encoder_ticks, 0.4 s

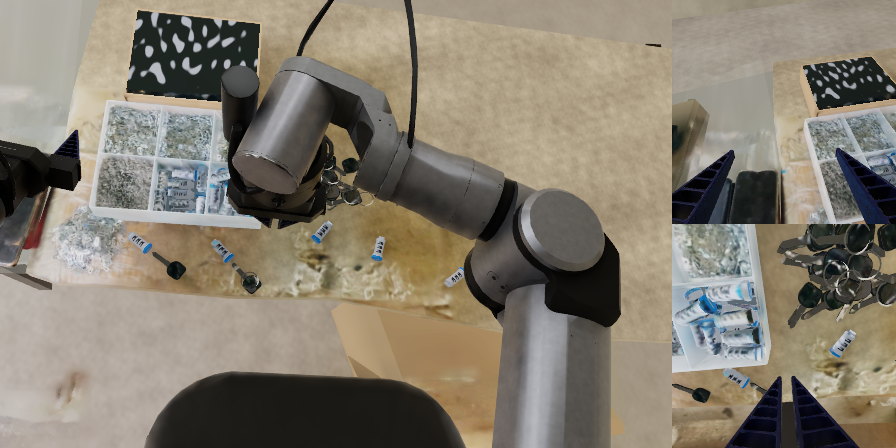R joints -86 -31 67 -83 -83 91 -17, 359 -22 66, -2 0 -100, -5 -100 0, 12. L joints -5 21 18 -138 29 81 90, 437 288 147, 83 -10 -55, -13 -99 -2, 103. Camera 150 9 857, 26 -14 -96, 4 -99 16
1073,1697,2807,1101,1098,3080,1860,12,1986,2285,2248,481,2379,2967,3074,103

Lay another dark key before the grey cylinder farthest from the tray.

1097,1706,2813,1219,1127,3027,2060,11,1986,2285,2248,481,2379,2967,3074,103
